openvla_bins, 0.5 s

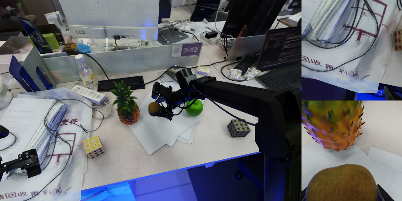R 23 35 668, -75 37 55, 12 -74 66, 66. L -349 183 394, -15 30 94, 93 -27 24, 87. Camera 603, 0 -65 -76

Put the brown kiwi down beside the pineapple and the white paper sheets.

90 193 78 128 137 139 151 128 128 128 128 128 128 255
